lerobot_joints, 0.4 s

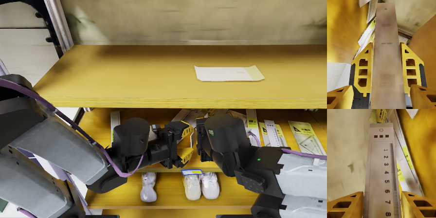R joints 47 45 8 10 31 107, 238 -100 104, 90 20 -39, -39 -5 -92, 34. L joints -54 80 9 60 5 -110, 191 -61 116, 50 -85 -20, 40 2 92, 55. Camera -155 6 526, 76 1 -65, 0 -100 -1
{"right_j1.pos": 46.5, "right_j2.pos": 45.4, "right_j3.pos": 8.2, "right_j4.pos": 9.6, "right_j5.pos": 31.0, "right_j6.pos": 107.0, "right_grip.pos": 37, "left_j1.pos": -54.0, "left_j2.pos": 80.3, "left_j3.pos": 9.5, "left_j4.pos": 59.5, "left_j5.pos": 5.4, "left_j6.pos": -109.9, "left_grip.pos": 59}

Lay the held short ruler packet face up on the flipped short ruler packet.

{"right_j1.pos": 44.6, "right_j2.pos": 40.6, "right_j3.pos": 7.5, "right_j4.pos": 5.6, "right_j5.pos": 29.3, "right_j6.pos": 105.2, "right_grip.pos": 28, "left_j1.pos": -49.5, "left_j2.pos": 78.9, "left_j3.pos": 7.7, "left_j4.pos": 60.4, "left_j5.pos": 9.9, "left_j6.pos": -108.5, "left_grip.pos": 59}
